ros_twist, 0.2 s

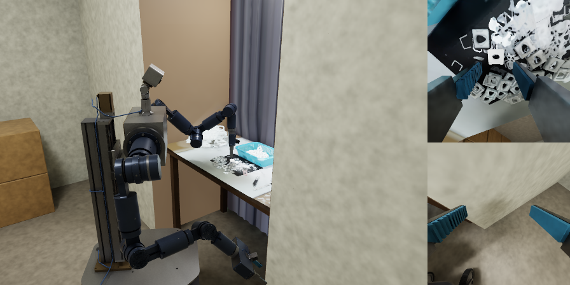R 538 -429 -113, 71 -4 -70, -5 -100 0, 92. L 547 467 60, 1 0 -100, -9 -100 0, 44. Base. Camera 236 -1468 851, 9 93 -34, 99 -10 0

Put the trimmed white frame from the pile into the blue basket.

right_twist: {linear: {x: 0.000, y: 0.000, z: 0.000}, angular: {x: 0.00, y: 0.00, z: 0.00}}
right_gripper: {position: 0.092}
left_twist: {linear: {x: -0.003, y: 0.010, z: -0.102}, angular: {x: -0.01, y: 0.00, z: 0.01}}
left_gripper: {position: 0.043}
cmd_vel: {linear: {x: 0.000, y: 0.000}, angular: {z: 0.00}}
